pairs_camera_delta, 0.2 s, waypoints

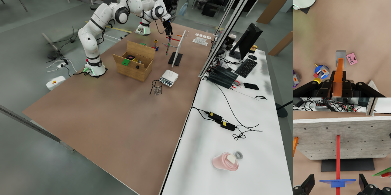R 277 -687 1307, 48 68 56, -37 73 -57, 88. L 240 -994 1409, -5 66 75, 99 -6 12, 15. Camera 868, 7 -59 -81

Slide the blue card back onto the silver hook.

R: position x=-1 y=+2 z=+1 rotation rx=+0.2 ry=-0.1 rz=+0.1 | L: position x=+0 y=+0 z=+0 grip=-15
